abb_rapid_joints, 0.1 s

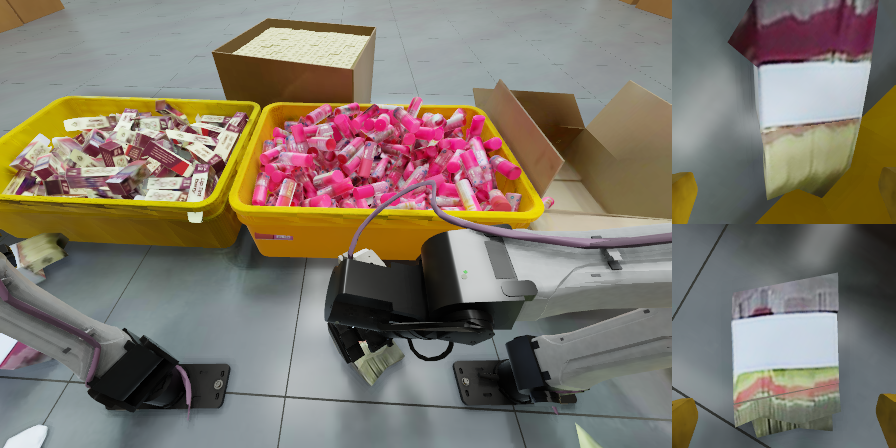R joints 84 78 60 -59 16 52, 75 -46 130, 30 20 -93, 50 -86 -2, 94. L joints 58 112 97 -59 -4 -76, 225 684 126, 9 26 -96, 70 66 25, 94. Camera -87 13 566, 64 -1 -77, -1 -100 0
T_ROB_R: MoveAbsJ [83.8,78.1,60.1,-58.5,16.3,51.7], vmax, fine, tool0;
T_ROB_R: g_MoveTo 93.9;
T_ROB_L: MoveAbsJ [57.6,112.1,97.1,-59.3,-3.6,-76.0], vmax, fine, tool0;
T_ROB_L: g_MoveTo 93.5;

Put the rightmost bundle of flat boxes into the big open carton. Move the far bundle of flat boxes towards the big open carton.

T_ROB_R: MoveAbsJ [85.1,79.3,60.3,-58.9,18.2,53.1], vmax, fine, tool0;
T_ROB_R: g_MoveTo 94.1;
T_ROB_L: MoveAbsJ [58.6,113.6,99.4,-57.2,-2.5,-74.3], vmax, fine, tool0;
T_ROB_L: g_MoveTo 94.4;
